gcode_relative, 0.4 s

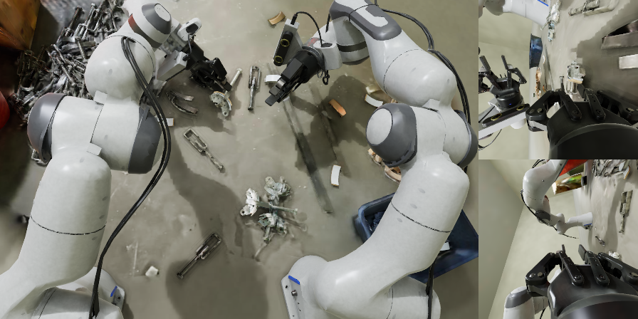R 472 -153 210, -70 70 17, -25 -1 -97, 38. L 565 -58 33, -52 -75 -41, 8 44 -90, 39. Camera 120 109 1047, 22 -20 -96, -4 -98 19

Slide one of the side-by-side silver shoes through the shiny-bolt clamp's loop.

T1 G91 G1 X0.0 Y0.0 Z0.0 A0.0 B0.0 C0.0 S37.8
T2 G91 G1 X10.2 Y14.5 Z18.2 A0.0 B0.0 C0.0 S39.1
